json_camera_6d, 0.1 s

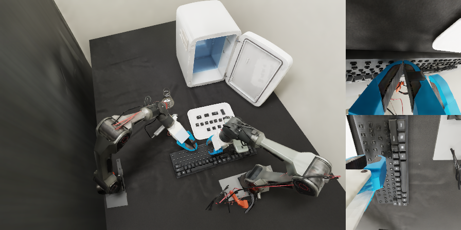R 190 164 932, -1 44 90, 23 88 -42, 27. L 109 170 958, 57 68 45, 72 -68 11, 0. Camera 955, -2 -48 -88
{"right": {"position": [0.190, 0.164, 0.932], "rotation": [0.972, -0.204, 0.113, 0.233, 0.877, -0.421], "gripper": 0.027}, "left": {"position": [0.109, 0.170, 0.958], "rotation": [-0.384, -0.262, 0.885, 0.723, -0.682, 0.111], "gripper": 0.000}}

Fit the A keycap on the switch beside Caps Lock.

{"right": {"position": [0.192, 0.100, 0.961], "rotation": [0.972, -0.208, 0.108, 0.235, 0.868, -0.437], "gripper": 0.029}, "left": {"position": [0.106, 0.182, 0.976], "rotation": [-0.409, -0.272, 0.871, 0.731, -0.668, 0.135], "gripper": 0.000}}
